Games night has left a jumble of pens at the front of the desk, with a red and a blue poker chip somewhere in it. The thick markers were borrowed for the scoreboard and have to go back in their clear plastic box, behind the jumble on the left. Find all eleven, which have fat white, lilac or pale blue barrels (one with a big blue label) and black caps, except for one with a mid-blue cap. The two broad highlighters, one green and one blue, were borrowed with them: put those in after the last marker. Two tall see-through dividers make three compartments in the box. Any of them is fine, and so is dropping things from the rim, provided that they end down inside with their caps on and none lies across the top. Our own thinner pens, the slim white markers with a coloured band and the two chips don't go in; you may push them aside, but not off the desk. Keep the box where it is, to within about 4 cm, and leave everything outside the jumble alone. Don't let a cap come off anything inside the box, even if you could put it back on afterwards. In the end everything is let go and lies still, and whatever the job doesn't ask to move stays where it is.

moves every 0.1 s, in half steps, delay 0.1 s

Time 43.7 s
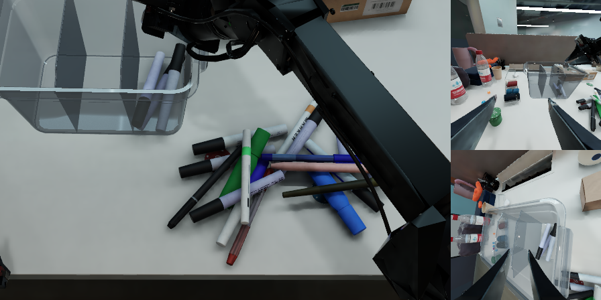C564 R483666375443569545580559510031 L428665317503502600600500497089

hold
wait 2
R514492497
R527484492499500497500
R548474487499500494495
R563464482500500493495
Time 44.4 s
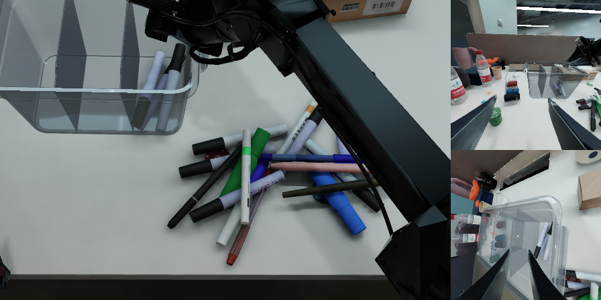C564 R485666375445570545581558510030 L428665317503502600600500497089

R570470480498500492500
R569478477498498492500
R570488475497498491500
R571490474497498491500
R570496475497498491500
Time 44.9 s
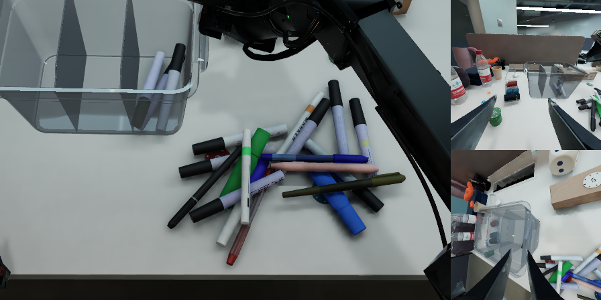C564 R501661371450574545585552508026 L428665317503502600600500497089

R569502474496496488500
R567514476496496485500
R567522473494498484500
R565530476495498482500
R563534478495498479500
